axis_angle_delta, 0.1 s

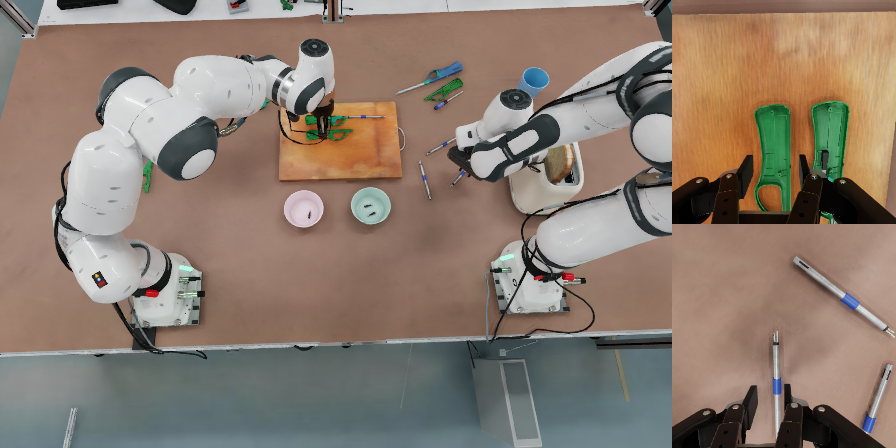R 303 -396 39, 0 1 -100, 69 72 1, 30. L 464 53 45, 0 -1 -100, 100 -1 0, 49. Camera -230 25 1098, 33 0 -94, -4 -100 -1

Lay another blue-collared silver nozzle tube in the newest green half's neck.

right position: 0.2 0.0 -1.6; rotation: -0.32 0.95 0.01 0.7; gripper: 3.0
left position: -1.8 -0.2 4.9; rotation: 0.04 0.03 -1.00 8.4; gripper: 4.9
